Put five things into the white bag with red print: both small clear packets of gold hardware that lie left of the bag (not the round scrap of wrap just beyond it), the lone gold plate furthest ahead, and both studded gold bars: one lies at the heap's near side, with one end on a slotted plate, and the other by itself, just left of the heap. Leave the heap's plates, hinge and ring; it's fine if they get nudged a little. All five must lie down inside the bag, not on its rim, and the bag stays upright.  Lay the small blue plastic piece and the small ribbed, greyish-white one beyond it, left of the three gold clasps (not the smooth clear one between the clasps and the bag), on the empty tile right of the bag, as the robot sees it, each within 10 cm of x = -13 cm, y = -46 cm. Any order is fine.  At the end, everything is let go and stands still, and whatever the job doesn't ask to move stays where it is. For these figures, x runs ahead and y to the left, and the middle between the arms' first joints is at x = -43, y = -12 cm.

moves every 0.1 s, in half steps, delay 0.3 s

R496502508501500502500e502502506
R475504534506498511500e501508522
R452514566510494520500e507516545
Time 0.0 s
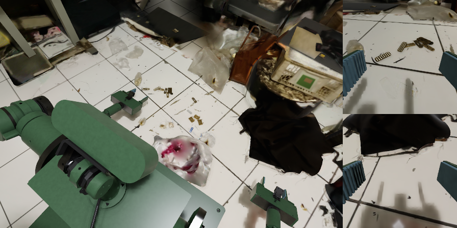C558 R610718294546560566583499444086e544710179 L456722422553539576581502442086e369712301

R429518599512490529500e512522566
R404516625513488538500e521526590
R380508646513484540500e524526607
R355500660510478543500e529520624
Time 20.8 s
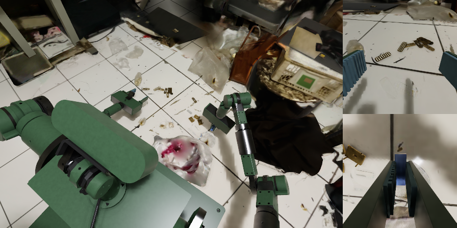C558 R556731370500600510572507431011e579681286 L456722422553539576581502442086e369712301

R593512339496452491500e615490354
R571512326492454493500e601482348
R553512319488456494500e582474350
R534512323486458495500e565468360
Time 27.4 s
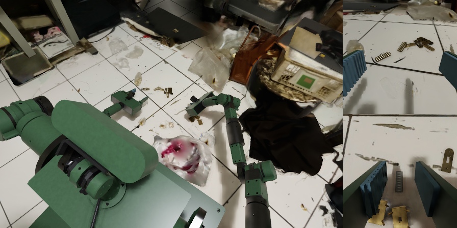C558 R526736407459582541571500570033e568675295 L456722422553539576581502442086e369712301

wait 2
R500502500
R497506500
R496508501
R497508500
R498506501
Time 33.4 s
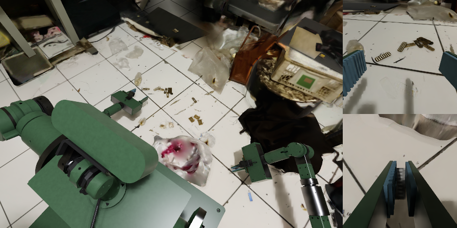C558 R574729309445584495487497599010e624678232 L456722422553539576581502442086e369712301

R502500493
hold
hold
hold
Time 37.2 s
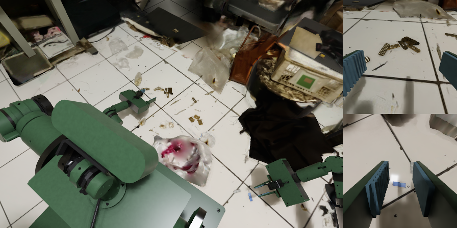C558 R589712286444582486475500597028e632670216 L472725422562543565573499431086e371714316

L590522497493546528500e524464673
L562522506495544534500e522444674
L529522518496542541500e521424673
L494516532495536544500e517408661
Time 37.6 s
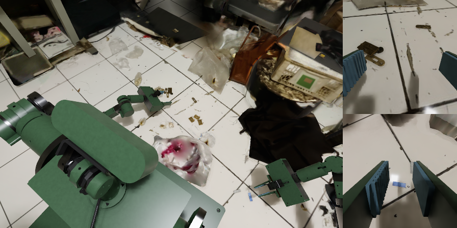C558 R589712286444582486475500597028e632670216 L496730420572556540548501412086e375712347

L460508550498530547500e509392651
L433498564498526547500e502382634
L412484572495520546500e496376616
L397470579495512544500e491374597
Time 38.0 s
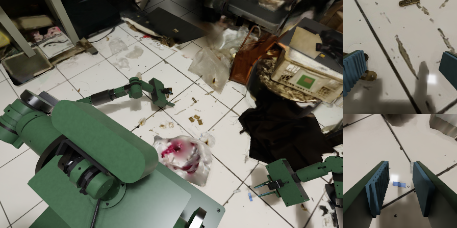C558 R589712286444582486475500597028e632670216 L499736423560578517519507402086e379696381

L391456575493506538500e485380576
L392448567493502533500e482390559
L404448555493500528500e481404545
L420452543495498519500e483422531
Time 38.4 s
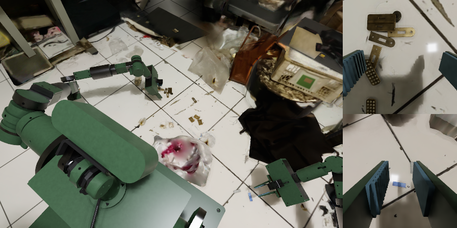C558 R589712286444582486475500597028e632670216 L483734435536593507504507400086e379674403

L440462530495498514500e485444519
L466476518496498508500e493466510
L489490506e498488504
hold
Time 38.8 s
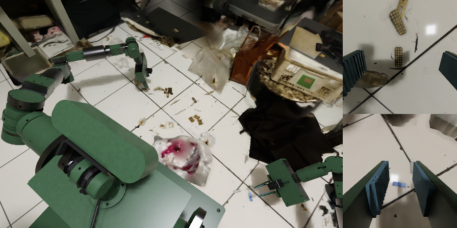C558 R589712286444582486475500597028e632670216 L463724447516599502502502400086e375654413

hold
hold
hold
L503534500e505516496
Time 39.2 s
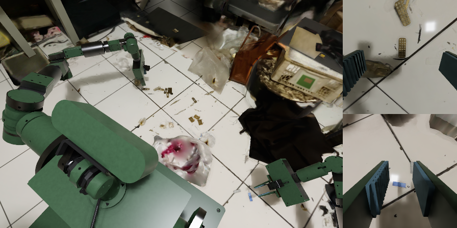C558 R589712286444582486475500597028e632670216 L459721449513599500503500400086e374651414

L508598497e513548485
L508614491e515556481
L503562490e509530488
L500514497
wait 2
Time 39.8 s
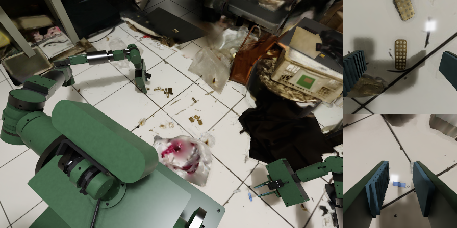C558 R589712286444582486475500597028e632670216 L459738448512599500503499400086e376657412

hold
L501506502500500500460
L504510505500500500460
L501514504500498500468e509528488
L501514502500500500488e506534485
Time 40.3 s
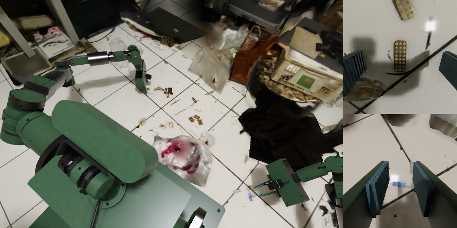C558 R589712286444582486475500597028e632670216 L460739448512599500503499400078e376659411

L499518496
L500514497
L500510500
L500510500
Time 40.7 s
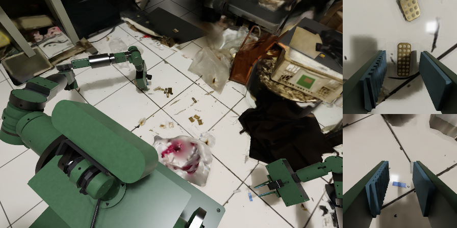C558 R589712286444582486475500597028e632670216 L460741449513599500503500400038e378662410

L500510500e504518492
L500508500e503518490
L500510497
L500510497
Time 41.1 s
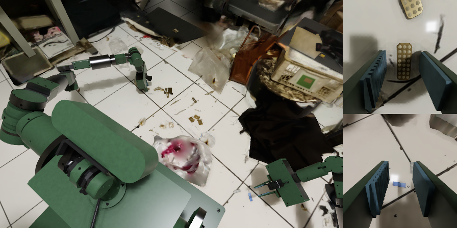C558 R589712286444582486475500597028e632670216 L460743449513599500503500400038e378664409

L499506498500500500475
L500502500500500500475
L499502498500500500489
hold
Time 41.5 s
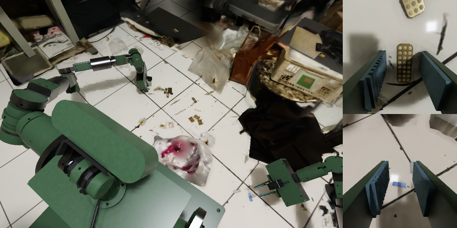C558 R589712286444582486475500597028e632670216 L460744449513599500503500400031e378666408

hold
hold
hold
hold
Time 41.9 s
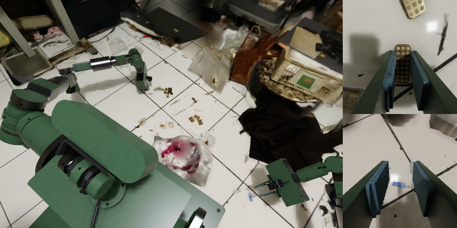C558 R589712286444582486475500597028e632670216 L460744449513599501503500400016e378666408

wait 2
L500478500
L500454500
L501450502
L500454503
L498462501
L498468501
L501482502
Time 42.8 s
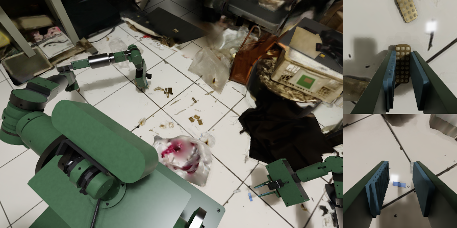C558 R589712286444582486475500597028e632670216 L460737448513599500503500400016e377663409

L501494502
hold
hold
L517502482498504501500e513506500
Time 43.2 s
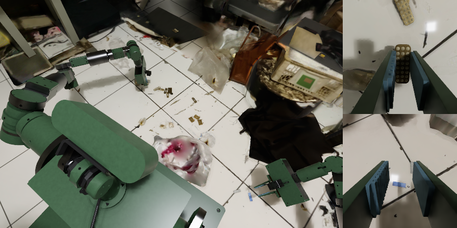C558 R589712286444582486475500597028e632670216 L460732449513599501503500400016e377661410

L564510432494518499500e543520497
L620514364489534498500e583540490
L657506300486550498500e620552479
L674490252486560495500e646554467
L669466223490566493500e662550452
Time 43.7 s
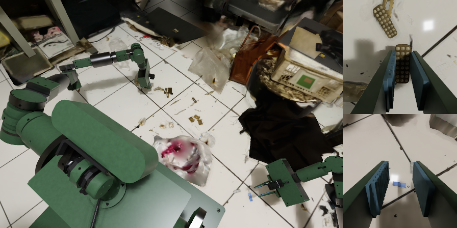C558 R589712286444582486475500597028e632670216 L469733439512599496494497400016e384664409

L649442213493570490500e670540436
L616426226496568488500e662526425
L586414246499564486500e648514420
L556416289501554484500e623504424
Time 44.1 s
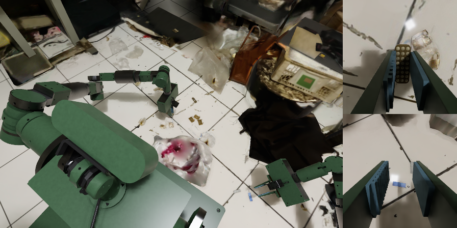C558 R589712286444582486475500597028e632670216 L503729386510598482451489413016e413674401

L533432345502540486500e591498438
L515458408501522492500e554496462
L506482465500508497500e521498484
L501496494
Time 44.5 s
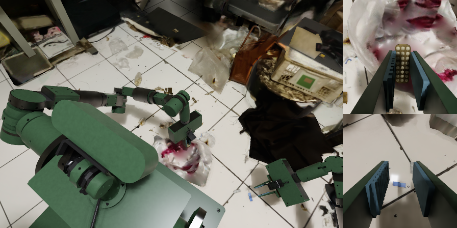C558 R589712286444582486475500597028e632670216 L519713337511597477419496442016e441677387

hold
hold
hold
L507534502e489522488
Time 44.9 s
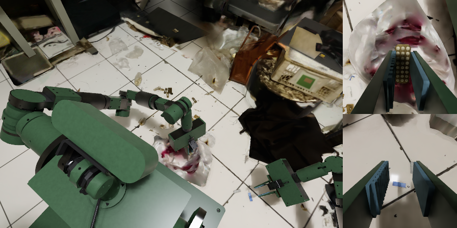C558 R589712286444582486475500597028e632670216 L520709329512596476415498448016e447677382

L509610506e461566465
L500668503e436596443
L489646498e443580448
L490564497e475534477
L497514500
hold
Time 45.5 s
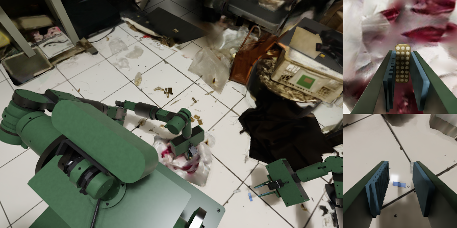C558 R589712286444582486475500597028e632670216 L522728330513596477415499448016e441688376

hold
hold
L500498500500500500518
L500498500500500500518
L500488500500500500507e502522463
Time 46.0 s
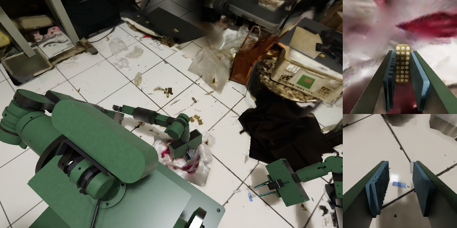C558 R589712286444582486475500597028e632670216 L520737330512597477415498447016e437693372

L500478500e506528452
L500450493
L500426497
L503450500e521492491
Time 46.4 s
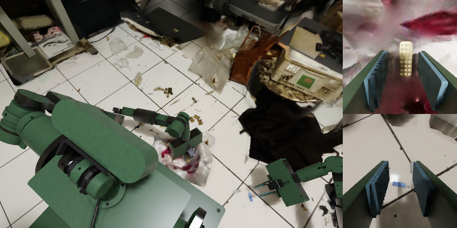C558 R589712286444582486475500597028e632670216 L521736331513597478415499447034e437694370

L502488499e506504488
hold
hold
L496476511e505488514
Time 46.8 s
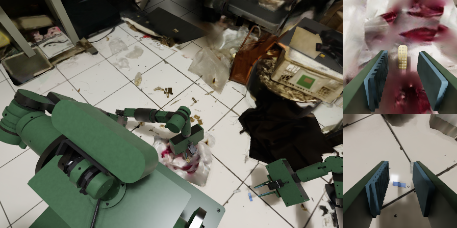C558 R589712286444582486475500597028e632670216 L521725330513596477415498447034e441694367

L489432528e513466538
L490422533e516462541
L496460518e509480521
L498492504
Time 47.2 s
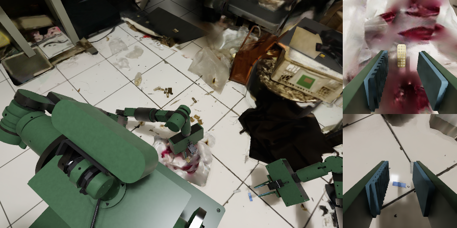C558 R589712286444582486475500597028e632670216 L520721331512596477415498447034e442693368

hold
hold
hold
L499510526501490504500e492498509
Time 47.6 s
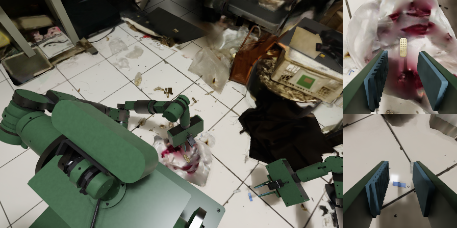C558 R589712286444582486475500597028e632670216 L519713335513596477415499447034e443688373

L499534594504462512500e474494532
L488558685506426521500e448486560
L461570763507396525500e423478581
L423566815509378526500e408466590
L381548826511374524500e402456589
L416520694507426512500e442470552
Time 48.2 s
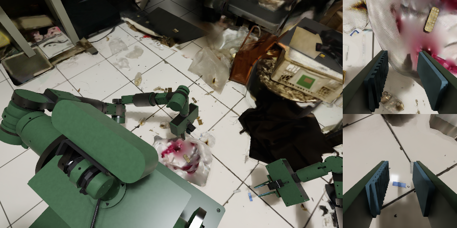C558 R589712286444582486475500597028e632670216 L517722362510598483443491418034e436686381

L404506678507432510500e443470544
L364502721507406510500e429460552
L348492713509410508500e426458548
L401492621505448504500e453474528
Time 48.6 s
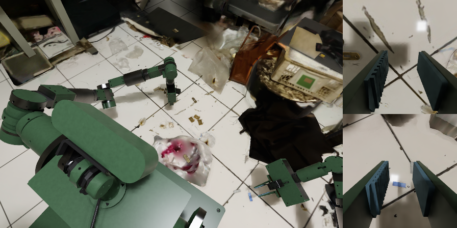C558 R589712286444582486475500597028e632670216 L498731417503600494516494401034e419679396

L463494543503482500500e483488511
L495498506
L500500500
hold
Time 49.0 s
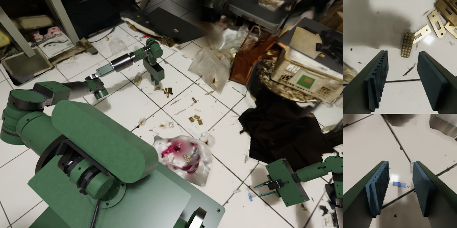C558 R589712286444582486475500597028e632670216 L474730450500600500561500421034e408673403

hold
L500514490500510500500
L500528477500520500500
L498540481498522501500
L498540491500520500500
L498532494501514502500
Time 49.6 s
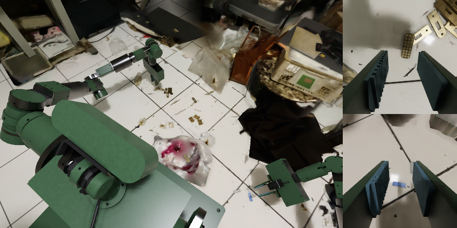C558 R589712286444582486475500597028e632670216 L474732450501600500558500418034e407674403

L498528497501506502500
L500522500
L500518500
L502514499
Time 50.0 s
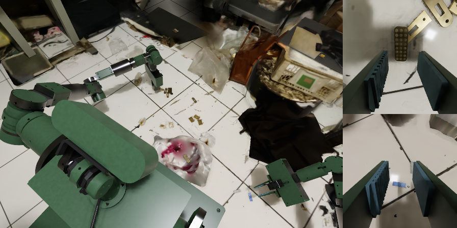C558 R589712286444582486475500597028e632670216 L474738447500600500547500412034e405676402

L499512498
L500510500
L500510500
L500508500
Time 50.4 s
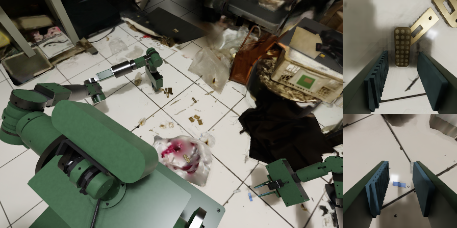C558 R589712286444582486475500597028e632670216 L474742447500600500547500412034e405677401

L500508500
L500508500
L500504500500500500478
L500502500500500500478
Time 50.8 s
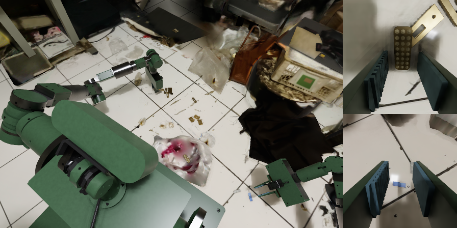C558 R589712286444582486475500597028e632670216 L474744447500600500547500412034e405678401

L497500500500500500491
L500496500
hold
hold
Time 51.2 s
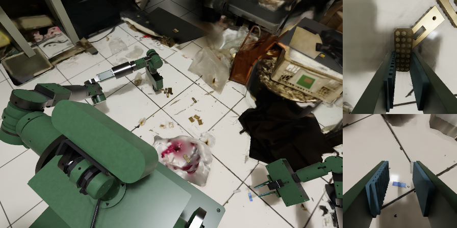C558 R589712286444582486475500597028e632670216 L474744447500600501547500412016e405678400

L500500500500500500506
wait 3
L500474497
L501448494
L510420477497514500500
L517404457496528501500
L512440473499518498500
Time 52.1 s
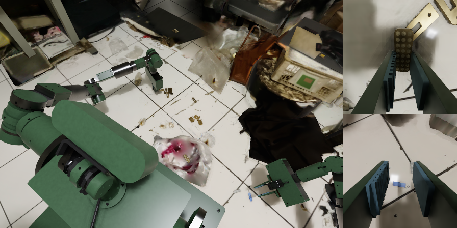C558 R589712286444582486475500597028e632670216 L474741446500600500547500412016e405677401

L504484495
L497502500
hold
hold
